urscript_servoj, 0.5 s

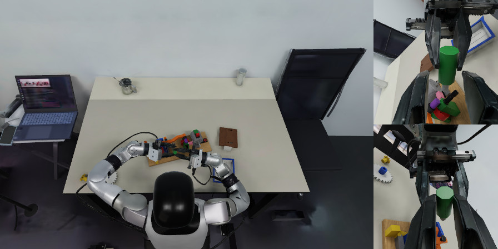R joints -31 -41 22 -11 20 -19 40, 264 7 223, 20 98 5, 70 -18 69, 14. L joints -76 73 -77 0 -42 -37 -35, 277 18 212, 9 -95 -29, -70 15 -70, 31. Camera -180 -18 1068, 57 -2 -82, 0 -100 2
servoj([-0.5481, -0.7226, 0.3829, -0.1931, 0.3475, -0.3273, 0.7045]) # right
rq_move(209) # right
servoj([-1.3275, 1.2794, -1.3502, -0.0041, -0.7299, -0.6539, -0.6109]) # left
rq_move(157) # left

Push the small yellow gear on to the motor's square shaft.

rq_move(255) # right
servoj([-1.2963, 1.3869, -1.3419, 0.0430, -0.8182, -0.7764, -0.7342]) # left
rq_move(153) # left
